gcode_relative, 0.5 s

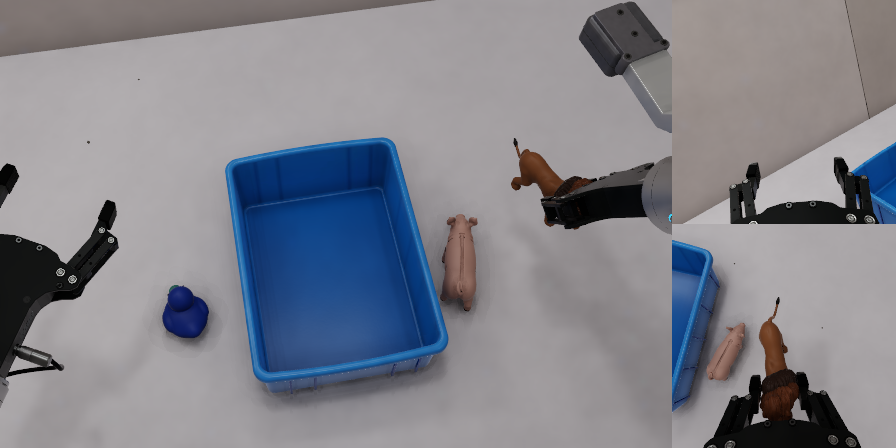R 564 -227 142, 54 14 -83, 25 -97 0, 34. L 597 194 217, 87 -47 11, -44 -87 -22, 72. Camera 211 53 750, 51 -10 -85, -20 -98 0

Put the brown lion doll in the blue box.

T1 G91 G1 X7.0 Y28.8 Z0.2 A-0.1 B-0.1 C2.9 S0.0
